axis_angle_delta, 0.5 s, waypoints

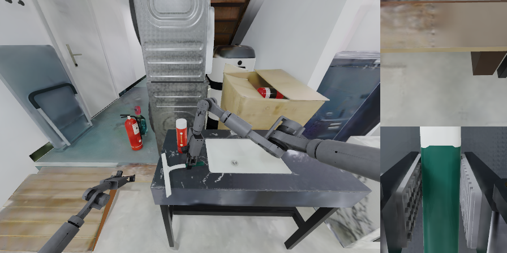R 516 6 45, -3 18 -98, 97 23 1, 20. L 616 414 -174, 76 -3 -64, -3 -100 1, 81. Base. Camera 55 -1 560, 85 0 -53, 0 -100 0

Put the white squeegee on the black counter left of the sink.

right position: -0.2 0.1 -2.4; rotation: -0.13 0.99 0.03 0.5; gripper: 0.0
left position: 0.0 0.0 0.0
